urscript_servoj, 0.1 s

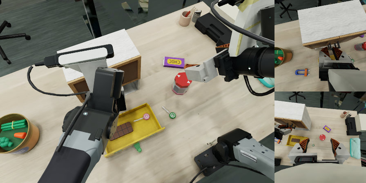R joints -4 49 70 -66 -6 -7, 239 -247 281, 70 6 -71, 9 -100 1, 108. L joints -40 84 62 -29 -16 -19, 337 28 158, 64 -18 -75, -28 -96 -1, 24. Camera 66 58 659, 41 -21 -89, -46 -89 0
servoj([-0.0713, 0.8614, 1.2144, -1.1514, -0.1034, -0.1188]) # right
rq_move(0) # right
servoj([-0.7016, 1.4631, 1.0740, -0.5054, -0.2727, -0.3241]) # left
rq_move(199) # left

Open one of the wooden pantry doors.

servoj([-0.7024, 1.4679, 1.0767, -0.4950, -0.2723, -0.3247]) # left
rq_move(201) # left
